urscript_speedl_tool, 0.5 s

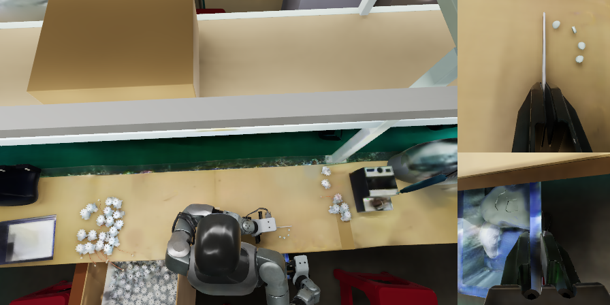R 237 1189 -73, -28 81 52, 95 29 7, 8. L 162 1130 67, 71 70 2, 8 -6 -100, 2. Camera 1141, -1 94 33, 100 1 0

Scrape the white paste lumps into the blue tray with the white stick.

speedl(in_tool([0.000, 0.000, 0.000, 0.00, 0.00, 0.00]), a=5) # right
rq_move(255) # right
speedl(in_tool([-0.004, 0.043, 0.000, -0.26, -0.06, 0.12]), a=5) # left
rq_move(255) # left
